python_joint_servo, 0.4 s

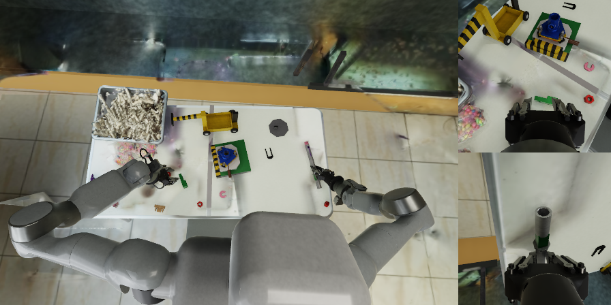R joints -1 37 -112 63 -59 -26 20, 477 -381 8, 63 34 -70, -21 94 27, 22. L joints 7 -15 66 -102 -49 26 14, 367 290 130, 26 -34 -90, -79 -62 0, 46. Camera 70 47 1388, 32 0 -95, 5 -100 1
right.servo_j([-0.020, 0.639, -1.950, 1.108, -1.022, -0.446, 0.354])
right.gripper.move(0.022)
left.servo_j([0.129, -0.260, 1.155, -1.776, -0.851, 0.456, 0.244])
left.gripper.move(0.046)

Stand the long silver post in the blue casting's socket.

right.servo_j([0.088, 0.571, -1.980, 1.235, -1.073, -0.414, 0.295])
right.gripper.move(0.000)
